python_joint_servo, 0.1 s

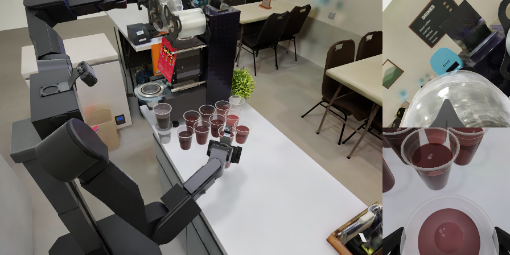R joints -27 17 14 -84 -31 28 59, 536 -133 113, 57 51 -64, 67 -74 1, 87. L joints -8 -111 24 105 67 4 -15, 481 394 620, 99 -16 2, -10 -70 -71, 0. Camera 69 -706 882, 35 66 -66, 89 -46 0
right.servo_j([-0.467, 0.293, 0.253, -1.472, -0.544, 0.497, 1.030])
right.gripper.move(0.087)
left.servo_j([-0.144, -1.935, 0.416, 1.828, 1.166, 0.075, -0.268])
left.gripper.move(0.000)

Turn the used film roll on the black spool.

right.servo_j([-0.461, 0.312, 0.259, -1.456, -0.546, 0.505, 1.029])
right.gripper.move(0.085)
left.servo_j([-0.155, -1.942, 0.407, 1.823, 1.163, 0.072, -0.275])
